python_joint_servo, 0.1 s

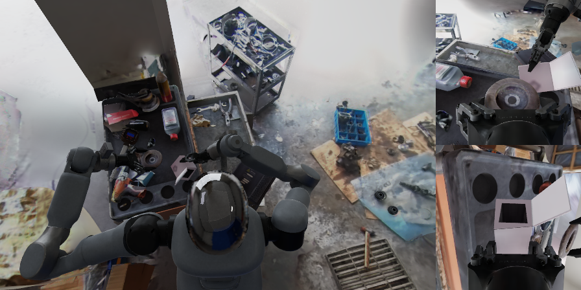R joints -21 64 -27 115 -34 27 -64, 358 144 95, 7 74 -67, -17 67 72, 54. L joints 123 -19 -87 -112 -45 28 69, 357 287 147, 29 -72 -63, -90 -42 8, 98. Camera -127 -1 1198, 46 -1 -89, -3 -100 -1
right.servo_j([-0.364, 1.114, -0.480, 2.016, -0.601, 0.466, -1.116])
right.gripper.move(0.054)
left.servo_j([2.147, -0.339, -1.523, -1.956, -0.785, 0.487, 1.202])
left.gripper.move(0.098)

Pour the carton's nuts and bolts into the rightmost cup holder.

right.servo_j([-0.367, 1.129, -0.499, 2.029, -0.635, 0.480, -1.106])
right.gripper.move(0.039)
left.gripper.move(0.084)
